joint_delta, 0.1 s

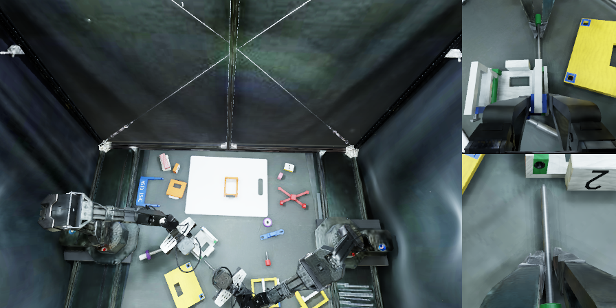R joints 32 38 5 109 -57 -58, -124 41 15, 55 60 -57, 75 -66 3, 5. L joints 8 -6 51 -49 30 91, -31 145 62, -34 -42 -84, -73 68 -5, 20. Camera -177 10 1254, 42 -2 -91, 2 -100 3

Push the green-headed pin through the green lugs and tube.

R492492494493507499495 L500500500500500500480
